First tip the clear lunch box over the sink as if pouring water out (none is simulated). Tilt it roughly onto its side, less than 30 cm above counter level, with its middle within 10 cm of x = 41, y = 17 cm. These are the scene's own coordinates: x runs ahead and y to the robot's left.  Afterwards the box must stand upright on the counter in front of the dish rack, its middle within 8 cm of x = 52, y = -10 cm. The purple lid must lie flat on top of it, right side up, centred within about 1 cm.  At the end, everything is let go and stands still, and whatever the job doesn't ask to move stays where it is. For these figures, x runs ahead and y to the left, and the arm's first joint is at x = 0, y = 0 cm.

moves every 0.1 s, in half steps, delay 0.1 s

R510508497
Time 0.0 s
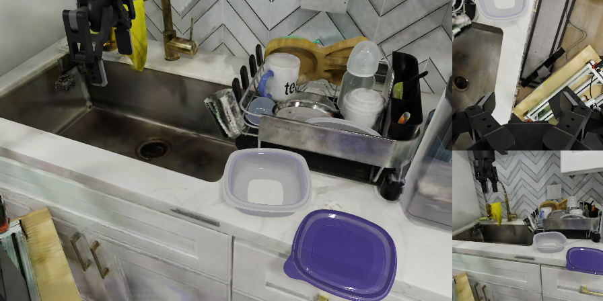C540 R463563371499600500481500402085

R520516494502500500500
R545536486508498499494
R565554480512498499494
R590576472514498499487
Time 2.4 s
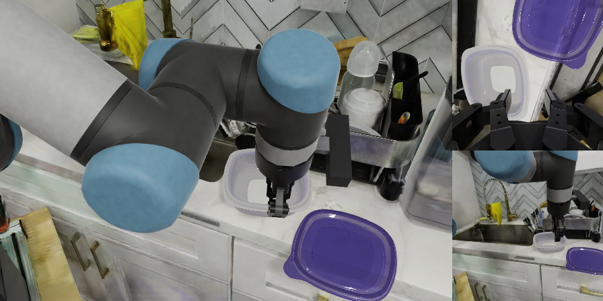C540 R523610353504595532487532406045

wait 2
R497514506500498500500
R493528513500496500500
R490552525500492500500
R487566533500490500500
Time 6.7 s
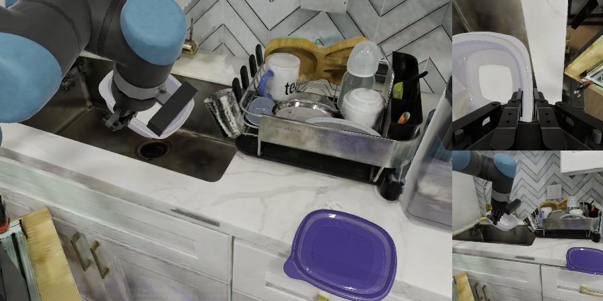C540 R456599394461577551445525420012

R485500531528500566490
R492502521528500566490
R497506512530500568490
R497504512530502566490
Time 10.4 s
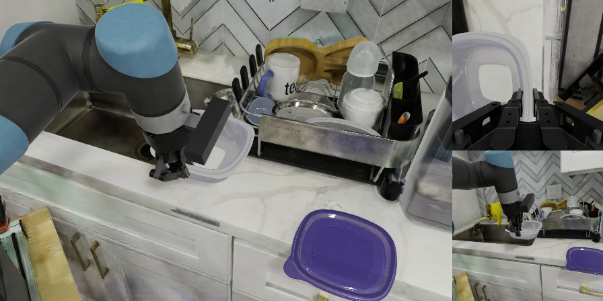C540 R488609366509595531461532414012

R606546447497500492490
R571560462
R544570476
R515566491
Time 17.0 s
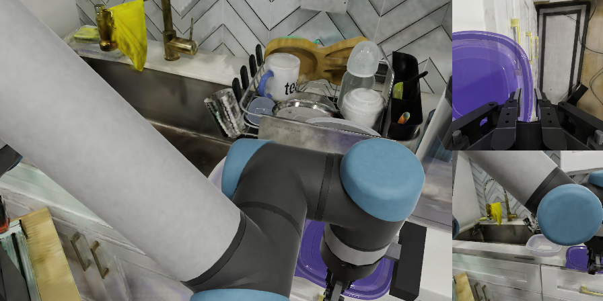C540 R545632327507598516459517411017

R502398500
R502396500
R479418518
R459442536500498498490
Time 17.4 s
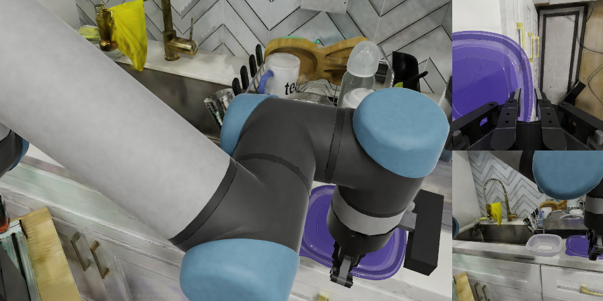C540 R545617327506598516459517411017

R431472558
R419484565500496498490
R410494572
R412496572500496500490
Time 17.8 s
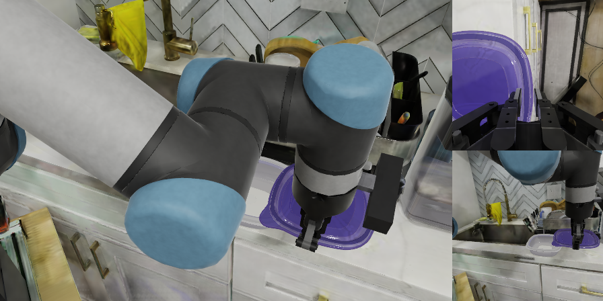C540 R533612337507598516460518410017

R412496572
R412496572500496500490
R417504563
R425512557
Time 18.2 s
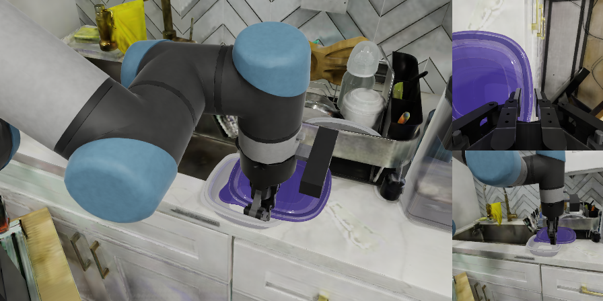C540 R517612349506598517462518409017

R447520537
R466520521
R487514507
R494506503
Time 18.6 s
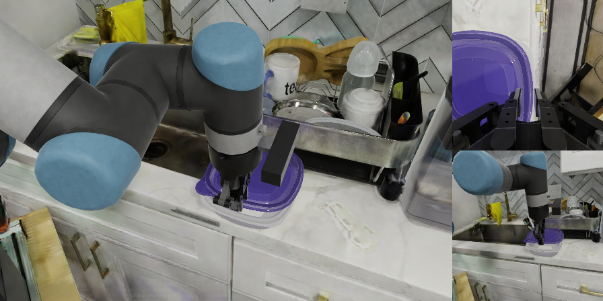C540 R508616355506598517462518409017

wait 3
R498508500
R498518500
R498528500
R498532500
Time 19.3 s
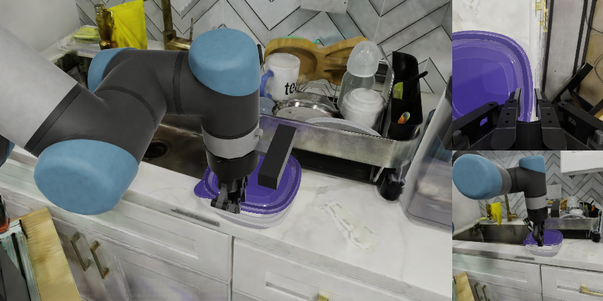C540 R508618356506598516462518409017

R498526500
R498522500
R500516500
R498516500
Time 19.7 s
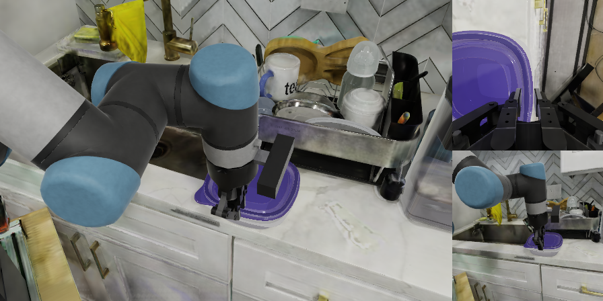C540 R507622356507598516462518409017

R498510500
R498506500
hold
hold
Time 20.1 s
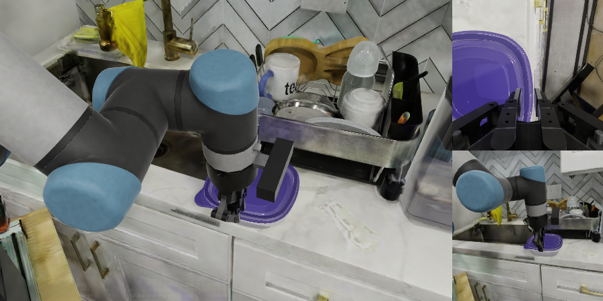C540 R507623356506598516462518409017

hold
R500500500500500500514
R500498500500500500505
R500496500500500500511
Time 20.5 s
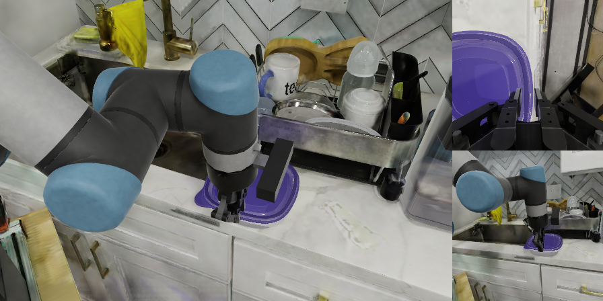C540 R507623356506598516462518409020

R500492500500500500505
R500482500500500500514
R502474500500502500509
R501444494500502500529
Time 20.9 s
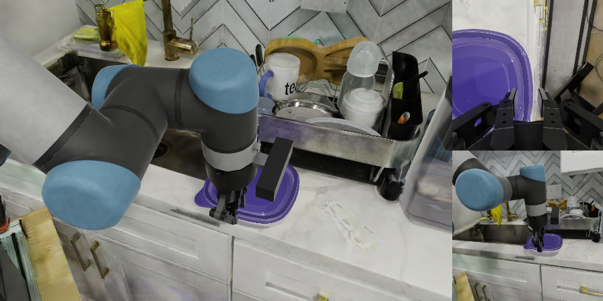C540 R507622356506598517462518409032

R501418490500502498521
R496392476500500498540
R491388469500500498529
R493410468500500498528
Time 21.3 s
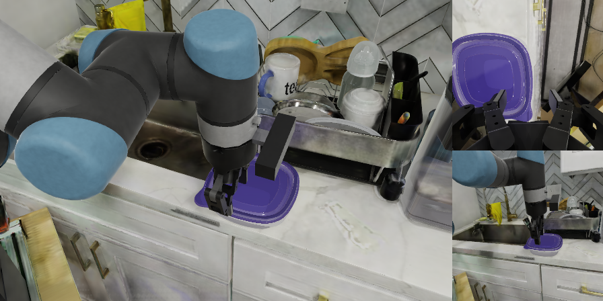C540 R506609353505598517461517409061

R496436478500500498519
R501470490500500498507
R501482494
R504492498
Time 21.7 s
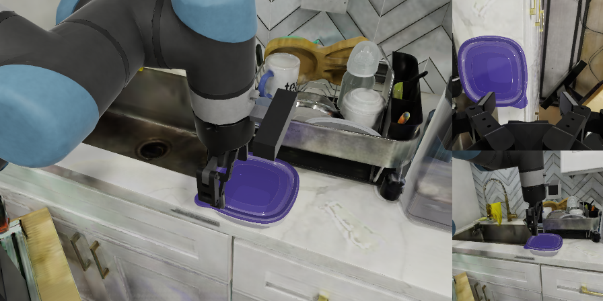C540 R505599350505598517461517409085

R502494498
R502494498
R502494498
R502496500
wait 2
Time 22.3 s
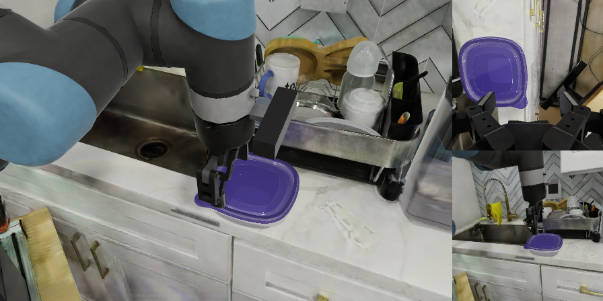C540 R505599350506598517461518409085

hold
hold
hold
hold
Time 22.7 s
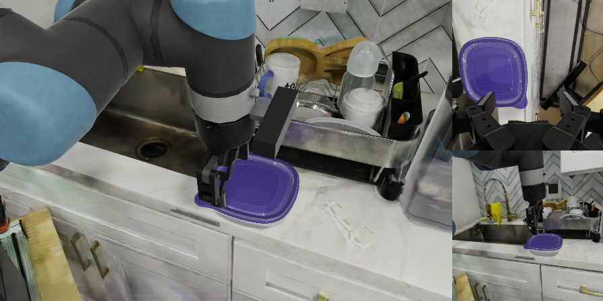C540 R505599350506598517461518409085

hold
hold
hold
hold
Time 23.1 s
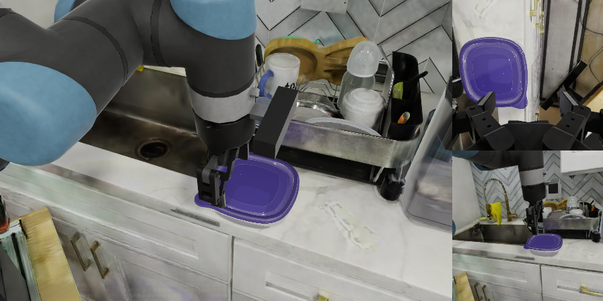C540 R505598350506598517461518409085

hold
hold
hold
hold
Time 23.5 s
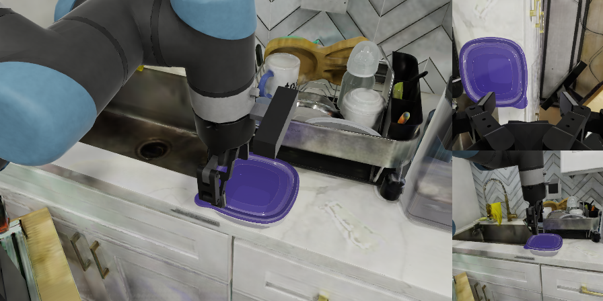C540 R505598350506598517461518409085

done
